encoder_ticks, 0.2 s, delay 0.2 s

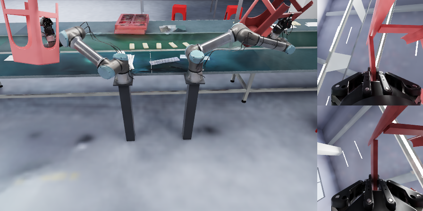R joints 4 -24 39 -277 -111 20, 93 -1003 1256, -34 -15 93, 85 37 37, 18. L joints 146 -25 50 -280 -100 20, 324 948 1206, 29 12 95, -93 28 25, 19. Camera -1540 59 1745, 77 -3 -64, -4 -100 0
2098,1772,2493,-1105,790,2281,18,3714,1769,2622,-1142,908,2276,19

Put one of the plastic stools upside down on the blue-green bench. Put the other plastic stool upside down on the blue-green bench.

2107,1774,2499,-1146,846,2248,0,3675,1749,2658,-1176,953,2251,0
